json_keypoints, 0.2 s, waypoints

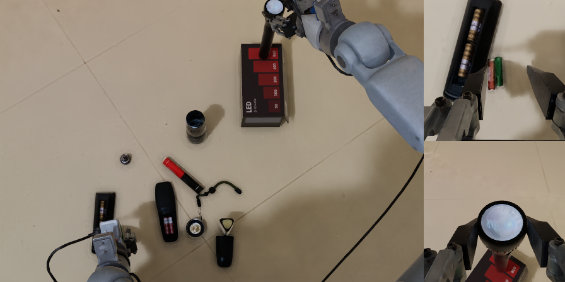R 702 -235 345, 68 39 -62, 50 -87 0, 47. L 286 186 73, 50 4 -87, 10 -100 1, 40. Camera 97 -21 1460, 27 -3 -96, -12 -99 0
{"right": {"points": [620.3, -282.3, 419.0, 685.1, -206.1, 344.8, 718.4, -264.0, 344.5]}, "left": {"points": [225.9, 180.7, 176.5, 288.9, 155.5, 73.0, 282.9, 215.6, 72.4]}}

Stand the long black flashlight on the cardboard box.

{"right": {"points": [624.0, -285.9, 421.2, 700.1, -228.7, 347.3, 711.4, -248.2, 347.3]}, "left": {"points": [221.1, 185.3, 169.6, 281.5, 162.2, 64.1, 274.4, 222.0, 64.1]}}
